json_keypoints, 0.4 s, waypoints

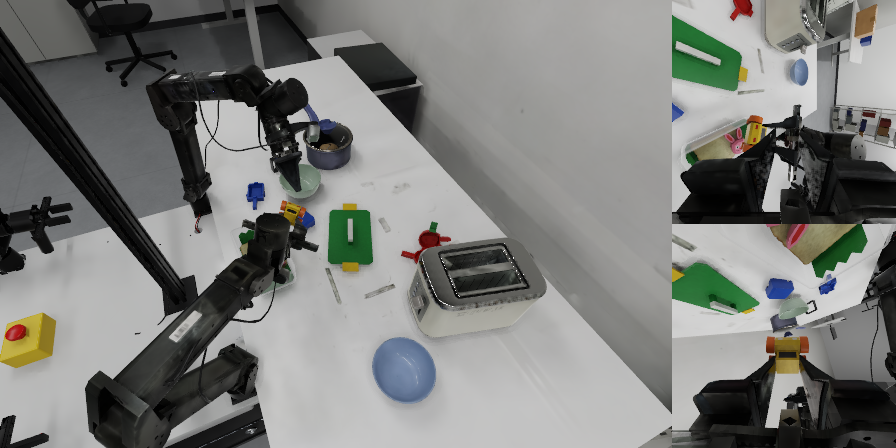R 216 -58 194, 46 80 -39, -78 57 26, 29. L 247 -42 272, 3 -74 -67, -11 -67 74, 31. Camera 123 -568 798, 24 58 -78, 92 -39 0
{"right": {"points": [161.8, -153.9, 240.3, 235.5, -71.7, 187.4, 197.5, -43.9, 200.0]}, "left": {"points": [244.2, 46.6, 352.9, 244.5, -59.3, 291.1, 250.1, -25.5, 253.8]}}

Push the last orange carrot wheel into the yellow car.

{"right": {"points": [126.7, -85.8, 248.4, 177.8, -29.6, 154.9, 165.8, -14.3, 159.7]}, "left": {"points": [244.0, 46.6, 352.5, 244.3, -59.2, 290.5, 249.9, -25.5, 253.6]}}
